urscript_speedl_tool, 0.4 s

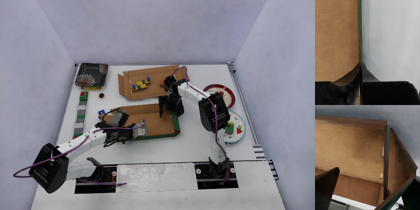R 68 914 473, -26 96 -6, 96 26 4, 92. L -119 908 332, 61 78 12, 11 7 -99, 2. Camera 953, 0 86 51, 100 -1 0

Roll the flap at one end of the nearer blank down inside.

speedl(in_tool([0.016, -0.022, -0.033, 0.53, -0.01, -0.02]), a=5) # right
rq_move(0) # right
speedl(in_tool([0.000, 0.000, 0.000, 0.00, 0.00, 0.00]), a=5) # left
rq_move(255) # left
